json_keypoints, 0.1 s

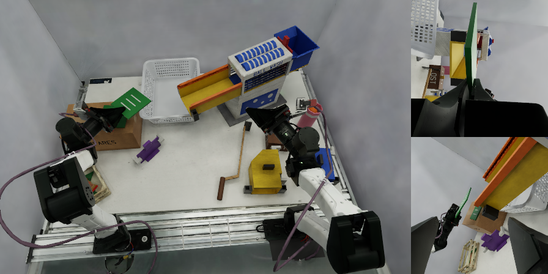R 324 -175 283, 85 50 17, 38 -36 -85, 83. L 410 283 229, 79 -61 1, 4 6 100, 5. Camera -141 10 932, 51 -3 -86, -7 -100 -1
{"right": {"points": [222.3, -235.3, 262.3, 304.7, -157.0, 326.4, 343.6, -193.4, 238.7]}, "left": {"points": [314.7, 355.7, 228.5, 410.5, 283.5, 241.8, 409.6, 282.0, 216.9]}}

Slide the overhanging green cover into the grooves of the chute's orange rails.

{"right": {"points": [222.3, -235.4, 262.3, 304.5, -156.8, 326.7, 343.8, -193.6, 238.3]}, "left": {"points": [323.0, 335.6, 225.7, 402.6, 246.5, 240.4, 402.9, 245.7, 220.5]}}
